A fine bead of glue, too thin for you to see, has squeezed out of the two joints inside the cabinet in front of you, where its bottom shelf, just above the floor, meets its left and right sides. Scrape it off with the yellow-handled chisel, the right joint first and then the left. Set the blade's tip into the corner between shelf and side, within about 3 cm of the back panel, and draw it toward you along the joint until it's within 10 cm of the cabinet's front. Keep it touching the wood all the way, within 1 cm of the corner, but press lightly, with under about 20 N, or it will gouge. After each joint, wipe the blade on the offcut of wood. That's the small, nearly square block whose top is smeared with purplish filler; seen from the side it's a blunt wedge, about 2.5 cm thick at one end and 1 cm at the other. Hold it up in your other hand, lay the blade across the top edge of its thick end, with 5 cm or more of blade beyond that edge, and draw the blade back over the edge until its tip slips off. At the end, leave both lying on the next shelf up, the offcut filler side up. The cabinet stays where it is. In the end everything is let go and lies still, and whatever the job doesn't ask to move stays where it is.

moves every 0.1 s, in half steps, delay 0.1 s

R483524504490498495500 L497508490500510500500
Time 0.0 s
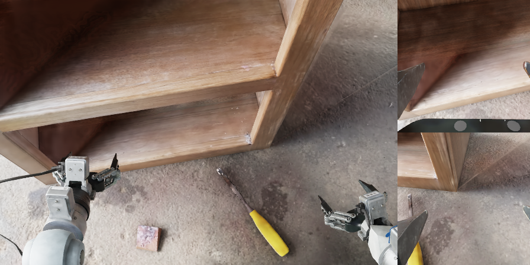C570 R579742310472558576594501535102e612651175 L442738329503556583600500496102e436688176

R465550507479498492500 L494518479502520498500
R454548514479496492500 L484524474502518500500
R455546512481496492500 L487528473500518500493e435470490
R455552510479496492500 L491526473500522500493e430468493
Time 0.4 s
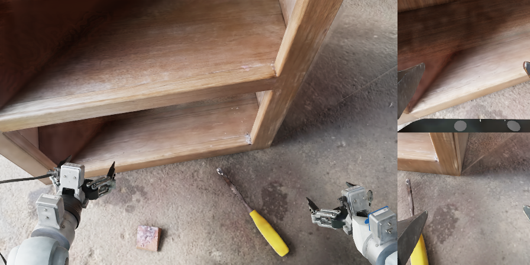C570 R573752310475570567594500535102e614658182 L441740326514555583599499484101e427684174

R459548506479496492500 L489526473500520502495
R462548498479496490500 L489524473500520500495
R461554488477496490500e505536555 L489526473500522498500
R463546486481498492500e507528551 L486524477500518500500
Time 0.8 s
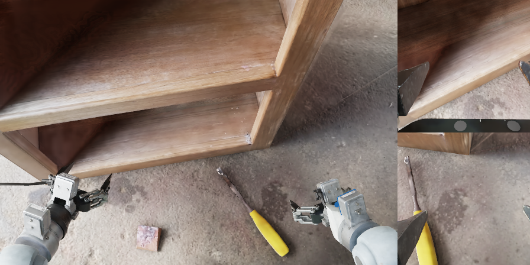C570 R567761310478581555593500537102e613666190 L441744321526554580595499470094e417679173

R468544477481498490500 L488524477500518500500
R465548464477498488500 L490524475502522498500
R465544466479498490500e560486608 L484524476500520500500
R473542467477494486500e563478635 L484526476500520500493
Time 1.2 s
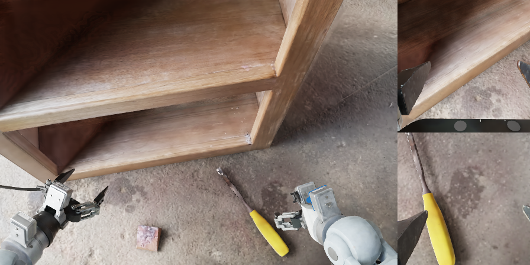C570 R559771305484590541593500537102e615670201 L439748316539552576589498455092e409676174

R468546459473496485500 L488522477502524498493
R477534472481494488500 L488522479500518500495
R476528478479492488500e508492621 L486524477500520500495
R476530474471492483500 L491526471502528498500
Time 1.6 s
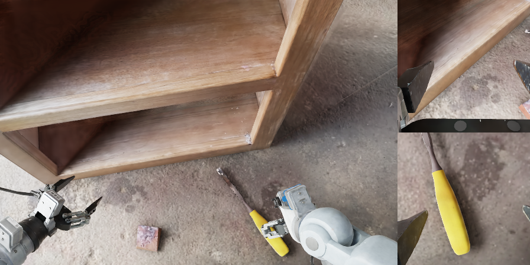C570 R553781296492597523592499539102e623668229 L437752310552551568580498440084e401673179

R479516490472488481490 L481534468502528500494
R480506496472488481490 L483534468502528500500
R487492513474486481485 L483534466502530498494
R490484519473484483490e438426687 L481534468502530498500
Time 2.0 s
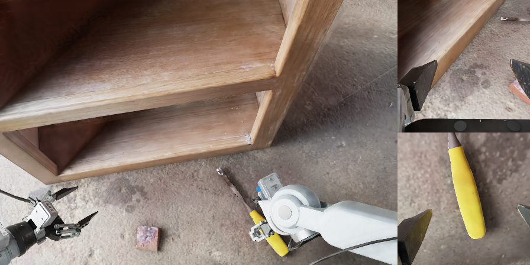C570 R547783291502600499589498545092e619663262 L436757303567549556564499423078e396673186

R499480526475484484486e425414674 L481534470500526500494
R505482529481486484490 L484528474500522500500
R506488523485488487494 L488522481500518500500
R505494513493494491500e443450569 L491514491500510500500
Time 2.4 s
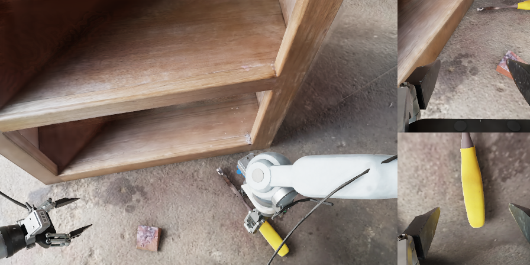C570 R544780292512597481584499554077e605650292 L434763297577548543549499413072e393674194

R507494515495494493491e453458550 L493510491502508500500
R506494505491494493491 L495510487502510500500
R501492510493496493494 L495512489500510500500
R501494508492496495500e433454548 L495512491500510500500
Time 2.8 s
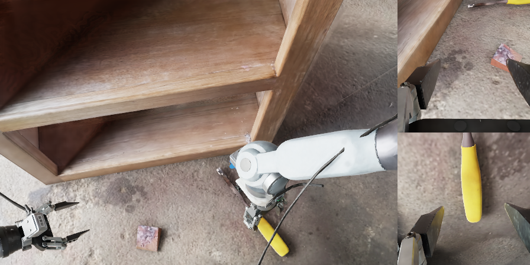C570 R544779294518595476582499557069e594641304 L433765295580547537542500409072e393675198

R501494508490496495500e421448551 L495512491500508500500
R505492515493494491500 L495512489500508500500
R507496513497496494500 L497508492500506500500
R503498506e469480513
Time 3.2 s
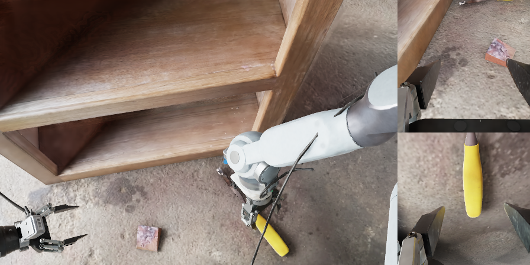C570 R543777294521593470580500559068e581634312 L432767293582547532536500407072e393676201

R506500503e481486508
R504500504
hold
hold
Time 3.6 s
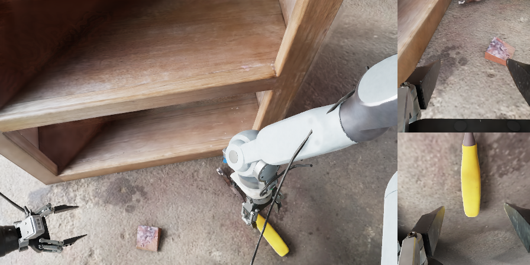C570 R544777295522593470580500560068e578632313 L431767293582547532536500407072e393676202

hold
R504526496
R509554489
R510562481e466536499
R510554485e460526502
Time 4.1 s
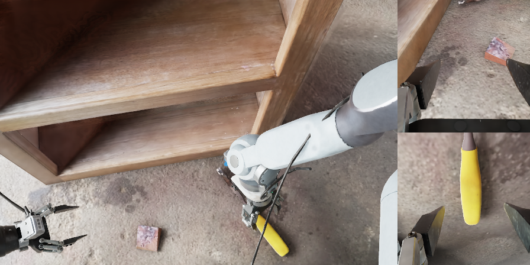C570 R544782294522593471580500560068e577635312 L431767293582547532536500407072e393676202

R509542493
R511524495
R507520495
R502522496e476508502
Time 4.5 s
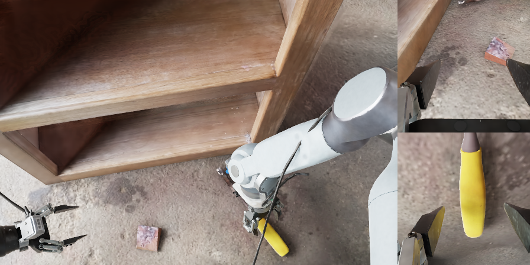C570 R546791292522593470580500559068e571640312 L431767293582547532536500407072e393676202

R503522492e472508503
R505516494
R506516497
R503516494
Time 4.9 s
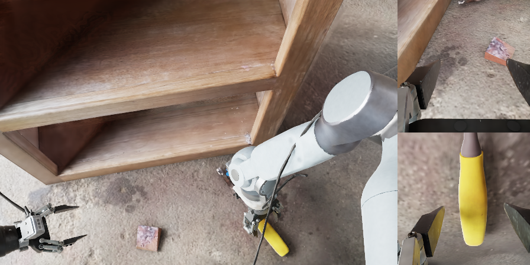C570 R546795291522593470580500559068e568642312 L431767293582547532536500407072e393676202

R503516494
R503514494
R502508496500500500460e486502501
R500504498500500500460e486498503
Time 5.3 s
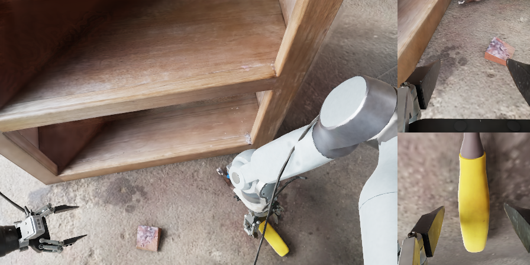C570 R547797291522593470581500559063e568644312 L431767293582547532536500407072e393676202

R500500500500500500460
R500500502500500500462
R500500500500500500471
R500500500500500500471
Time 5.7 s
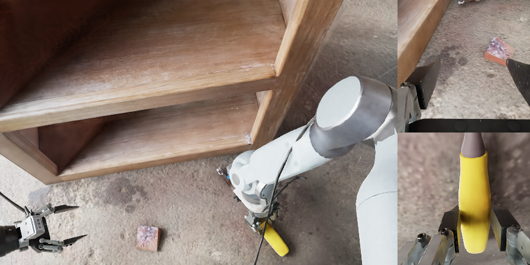C570 R547798290522593470581500559031e567643312 L431767293582547532536500407072e393676202

R500500500500500500471
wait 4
R498464500
R496428500500502500490
R467440487502516502490
R438470472506528505490
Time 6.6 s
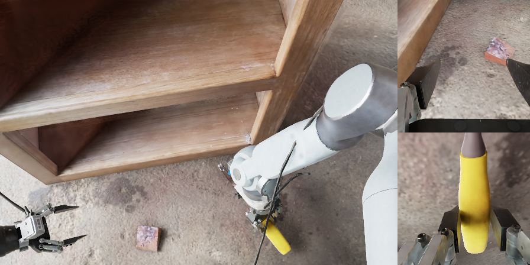C570 R547791291522593471581499559031e568638314 L431767293582547532536500407072e393676202

R451488471502520504490
R454494473502520504490e531520489
R442502474506530505490e542534482
R447502467503524506490
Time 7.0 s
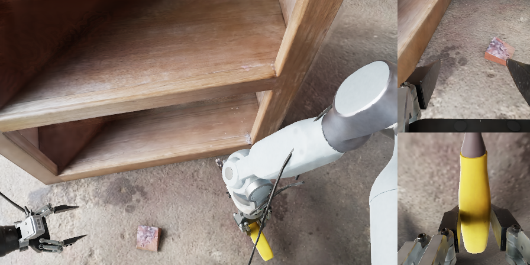C570 R536787287514595472591499541031e572638313 L431767293582547532536500407072e393676202

R444500474501522506490
R438498480504530504490
R447498485502522504490e539546472
R445494487500522504490e546556464
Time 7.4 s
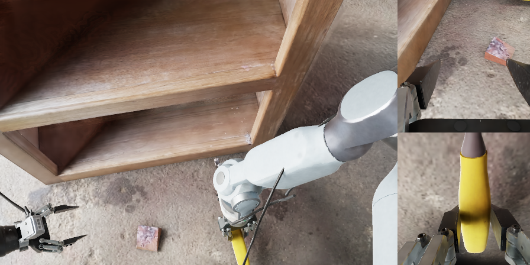C570 R524788284506596473597501523031e575643311 L431767293582547532536500407072e393676202

R435494492502532504490
R438492496502524504490
R442490500500522504490e517544471
R435488508500528504490e524556462
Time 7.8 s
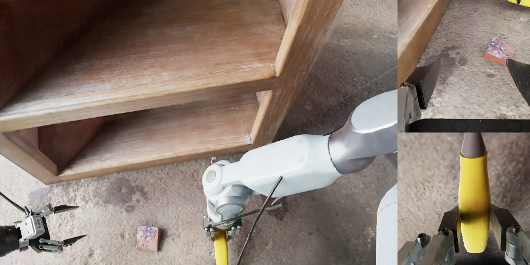C570 R513786283499596474600502505031e580651306 L431767293582547532536500407072e393676202

R439490508499526506490
R439488512498526504490
R434486516498528504490e499548470
R438486518500524504490e506556460
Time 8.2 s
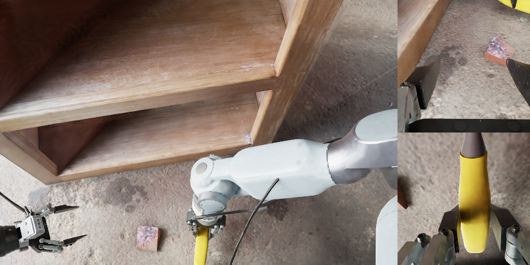C570 R503784285493596474599504488031e581657302 L431767293582547532536500407072e393676202

R440488516498528504490
R436490522498532504490
R444490517500524504490e489544467
R448494519498528504490e490556455
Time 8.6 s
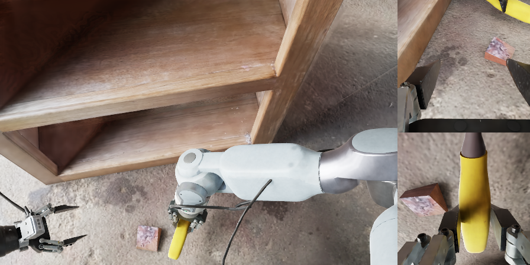C570 R489782290485596476594507467031e580667296 L431767293582547532536500407072e393676202

R438498518494538503490
R456496516498524502490
R462500518498522502490e482542462
R455504524496534502490e477554448
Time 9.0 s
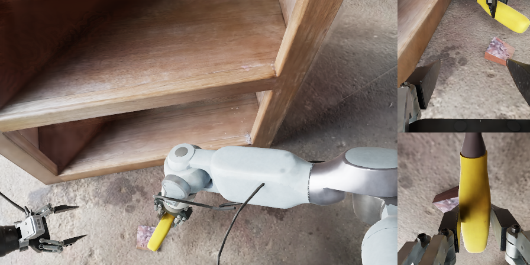C570 R479781295479595478586507449031e576675290 L431767293582547532536500407072e393676202

R446508523492542503490
R453512528492540503490
R463518533494540501490e464542452
R469520531492538499490e461546444
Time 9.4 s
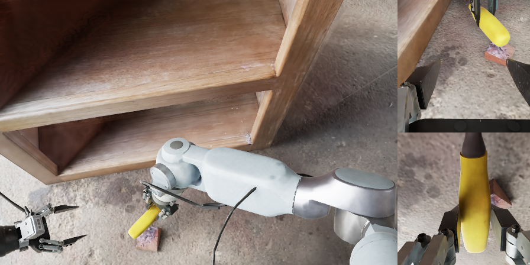C570 R470782299473594480571506429031e571682283 L431767293582547532536500407072e393676202

R466520523490540503490
R469522531492540501490
R478530524492534499490
R480532516494524501490e459522464
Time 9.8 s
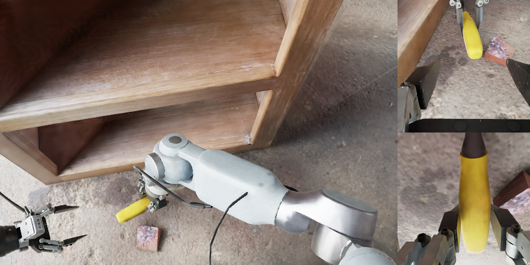C570 R464786306468593484548502412031e564689275 L431767293582547532536500407072e393676202

R489530511496518502490e465520464
R494520501496512500490
R498516502
R498516502
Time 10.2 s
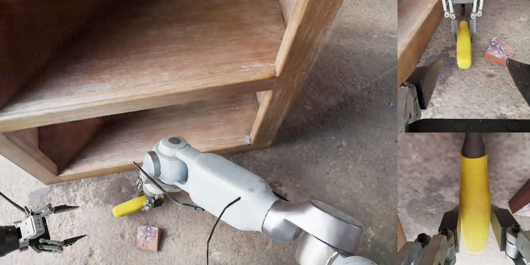C570 R461792309466593486536499407031e557692270 L431767293582547532536500407072e393676202

R500516502
R502516500
R500514500
R498514500
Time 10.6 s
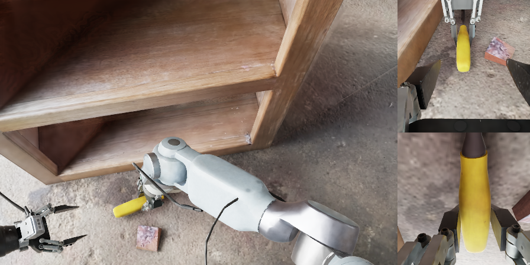C570 R461795309466593486536500407031e555692270 L431767293582547532536500407072e393676202

R498514500
R498508500
R500502500e497504490
Re497504490
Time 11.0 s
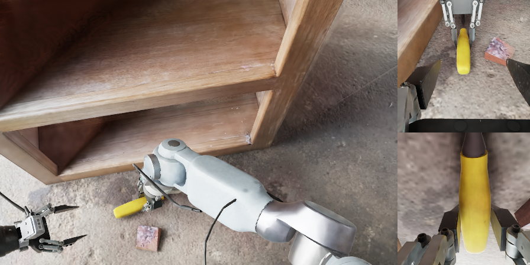C570 R461797309466593487536500407031e554692269 L431767293582547532536500407072e393676202

hold
hold
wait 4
R500500498500500500531
R500500498500500500531
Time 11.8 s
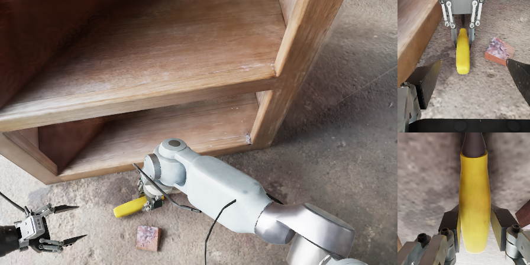C570 R461797309466593487536500407032e554692268 L431767293582547532536500407072e393676202

R500500500500500500528
R502500502500500500510
hold
hold
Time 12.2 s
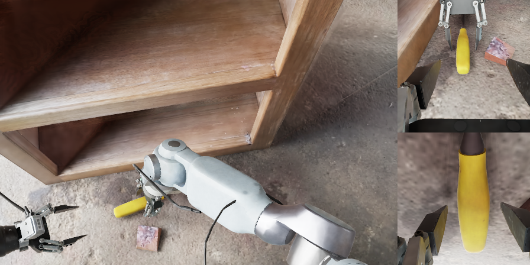C570 R461797309466593486536499407061e554693268 L431767293582547532536500407072e393676202

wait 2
R506470501
R510440501
R506436503
R502452496510484503500
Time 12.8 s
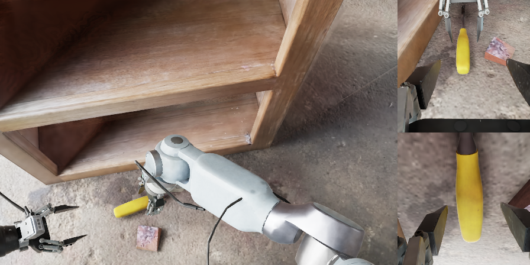C570 R463791309466593486535499406061e558692269 L431767293582547532536500407072e393676202

R509464491516472504500
R510478483518466504505
R506488482518464504505
R506494482518464502505 Le489492505
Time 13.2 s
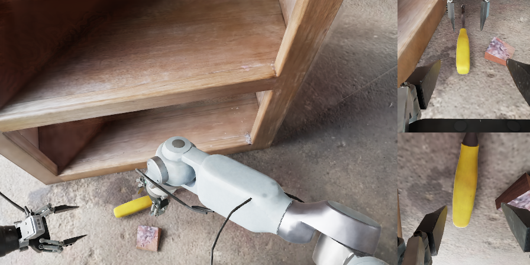C570 R465784307466594489553509415063e565691270 L431767293582547532536500407072e393676202

R505494486518466502500 Le489492505
R505494486518466502500
R505496486518464502500
R505496486518464504500
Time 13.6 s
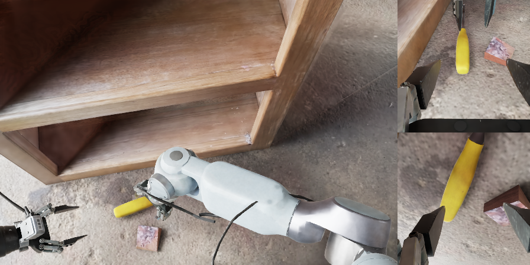C570 R466784304468594492570518431067e569690271 L432767292582547532536500407072e392676202

R507496487518466504500
R507496487518466502506
R505496486518464502506
R503494486518464502505
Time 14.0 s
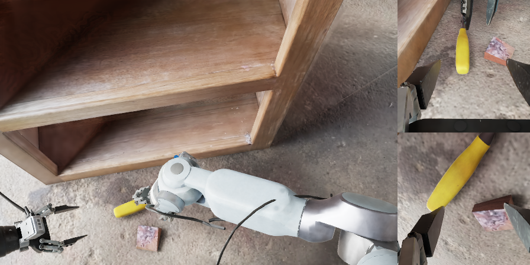C570 R467783302467594497586528456070e574687274 L432767292582547532536500407072e392675202

R507496487518466502500
R505496486518466504500
R505498486516466504500
R505496486516466502500
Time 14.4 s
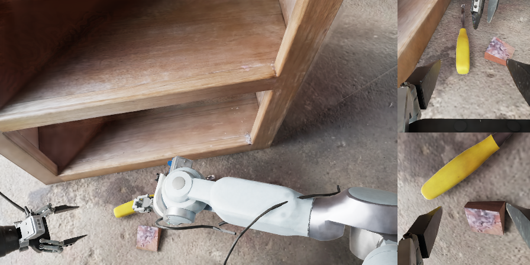C570 R468782300466594501592533480073e578685276 L432767293582547532536500407072e391675202

R505496486518464502500
R505496486518464502505
R508498485516466502505
R506496484516466504505
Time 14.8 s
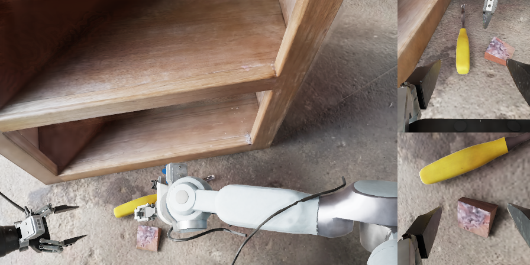C570 R470782297464593504593535511075e582682279 L432767293582547532536500407072e391675202

R508496485518464502500e518490504
R507498487518464502500e516492502
R504496482516466504500
R508498483516466502500
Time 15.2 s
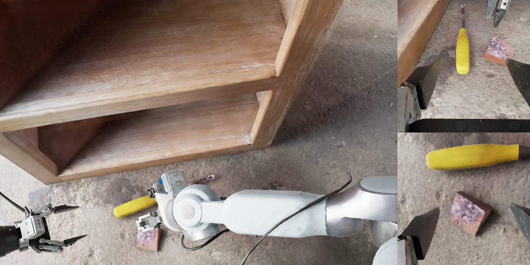C570 R471781295461592507586533539079e585679281 L432767293582547532536500407072e391675202

R508496485516466502500 Le492494503
R508498485516466502505 L513506507e499502508
R510498485516466502505 L525514512
R508498483516466502506 L534518517
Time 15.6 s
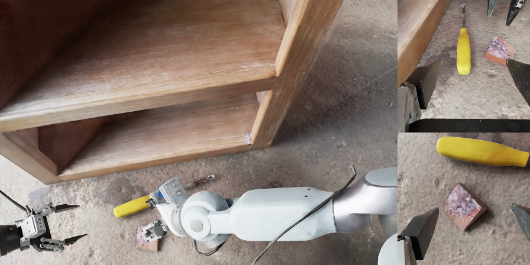C570 R472781293458590508573528563081e587675284 L433768294582547532536501407072e391676203

R508498483518466502500 L530518519
R510498481516464502500 L530518519
R510498481516464502500e503468530 L530518519
R511496485516466502500 L530518517
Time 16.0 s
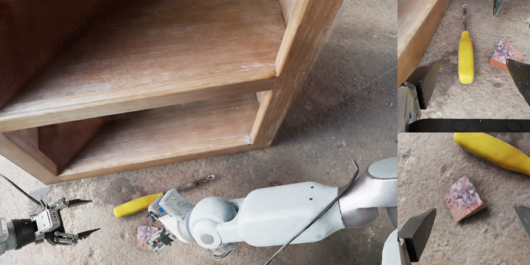C570 R473780290455589509556521580086e589672287 L438771297582547532536501407072e394679206

R510496481516466502500 L529518517
R510498483516468502506 L527516515
R510498483512474501506 L523514512
R509498487510480501500 L519512512
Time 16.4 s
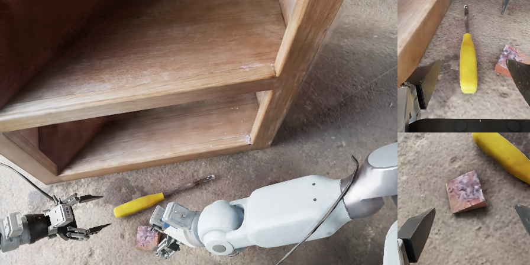C570 R475779287451587508533509594089e589666292 L445775301582547532536501407072e398682209

R505500490506488501500 L511508507
R503500490504490500500 L510506505
R503498492504488500500 L510508505
R503498490506486501500e494484516 L514508505
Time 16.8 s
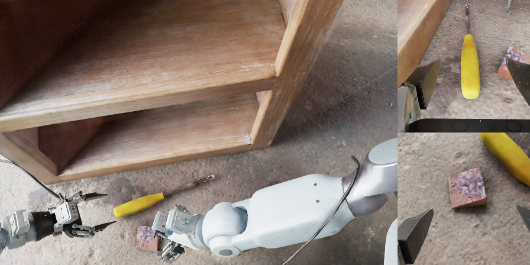C570 R476779286450586508523504597091e589664294 L447776302582547532536501407072e399684210

R503498490506486501500 L512508505
R503498488506486501500 L512508505
R503498492504490502500 L508506505e514510505
R501498492 L504504502e512508503
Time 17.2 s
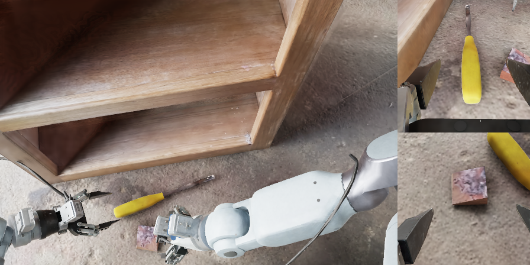C570 R477779285449586508515500599091e588662296 L449777303582547532536501407072e400685211

R502500496
hold
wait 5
R488526501 L516526504
R478552502 L529552509
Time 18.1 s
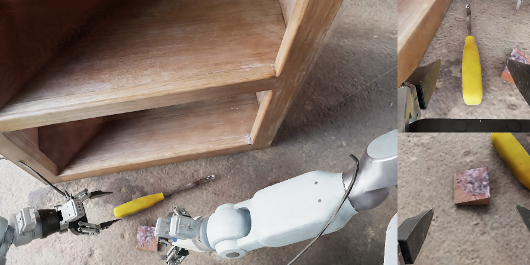C570 R477779284448585507513500599091e587662296 L450779304582547532536500407072e402686212

R486542501 L525536508
R492540503 L515532511
R485542505500502498500 L515538513
R484544500 L523538510
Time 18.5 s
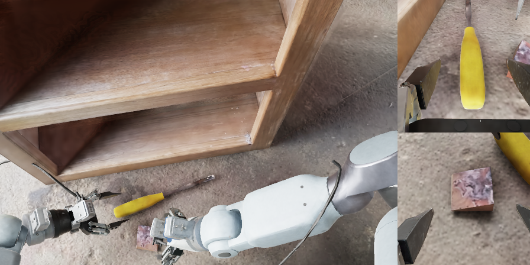C570 R473787285448585507513500599091e582666295 L455787305582547532536500407072e407689217

R492526501e490522483 L510522505
R494522503e496520483 L507516507502502500500
R492522501 L509518509
R490522501 L511518509
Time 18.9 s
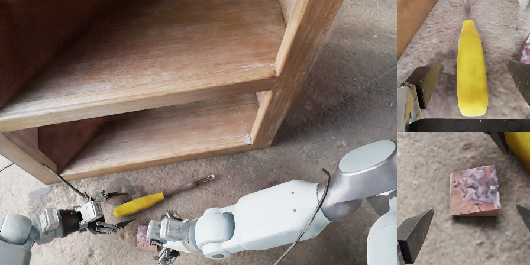C570 R471793285449586507513500599091e579670293 L458792306583547531535500406072e411692222

R490516501 L506514505
R494516501 L506512505
R494514501 L507510507
R492514501 L507510507
